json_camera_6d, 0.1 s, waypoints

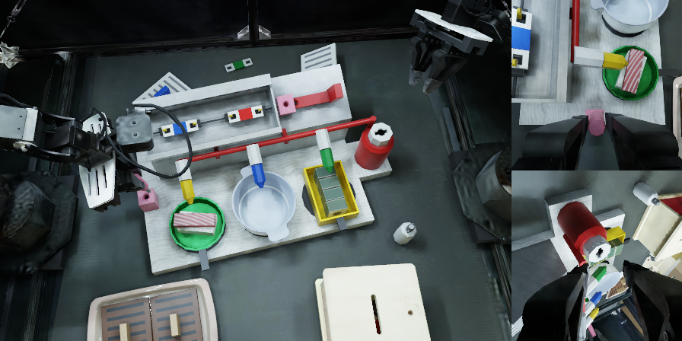R 287 -150 739, -20 83 52, 26 56 -79, 30. L -201 15 728, 43 30 85, 23 87 -43, 16. Camera 805, -2 -42 -91
{"right": {"position": [0.287, -0.150, 0.739], "rotation": [0.944, 0.025, 0.328, 0.259, 0.557, -0.789], "gripper": 0.030}, "left": {"position": [-0.201, 0.015, 0.728], "rotation": [0.870, -0.384, -0.308, 0.233, 0.872, -0.430], "gripper": 0.016}}

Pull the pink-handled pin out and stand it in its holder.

{"right": {"position": [0.283, -0.159, 0.741], "rotation": [0.947, 0.067, 0.316, 0.225, 0.565, -0.794], "gripper": 0.030}, "left": {"position": [-0.206, 0.022, 0.740], "rotation": [0.882, -0.377, -0.283, 0.235, 0.872, -0.430], "gripper": 0.000}}
